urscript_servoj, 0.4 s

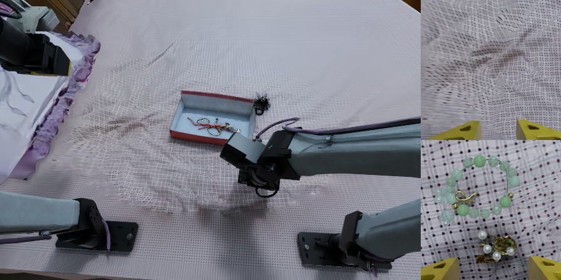R joints 60 88 45 -39 19 67, 175 -110 29, 35 -4 -94, -15 -99 -1, 43. L joints 14 77 99 -83 5 12, 278 361 310, 49 2 -87, 1 -100 -2, 22. Camera -69 -5 548, 59 6 -81, 6 -100 -3
servoj([1.0487, 1.5281, 0.7792, -0.6786, 0.3275, 1.1776]) # right
rq_move(138) # right
servoj([0.2371, 1.3483, 1.7240, -1.4460, 0.0955, 0.2060]) # left
rq_move(195) # left

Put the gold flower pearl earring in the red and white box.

servoj([1.0273, 1.5781, 0.7639, -0.6257, 0.3143, 1.1490]) # right
rq_move(136) # right
rq_move(193) # left
